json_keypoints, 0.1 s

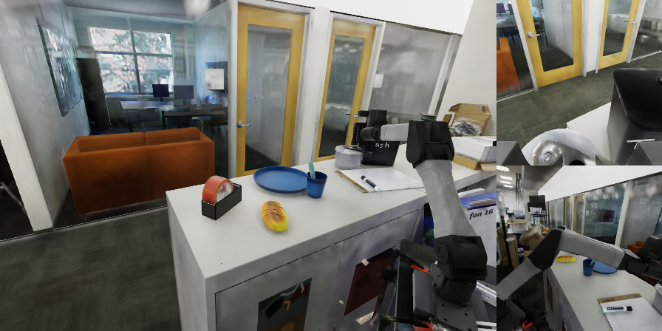R 342 -597 121, 49 -83 -26, -86 -50 0, 38. Camera 197 624 434, 49 -79 -37, -85 -53 2
{"arm": {"points": [283.7, -497.1, 152.6, 367.2, -582.5, 121.2, 316.7, -611.9, 121.1]}}

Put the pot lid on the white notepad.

{"arm": {"points": [285.4, -498.0, 139.2, 368.4, -583.3, 106.6, 318.5, -612.4, 106.5]}}
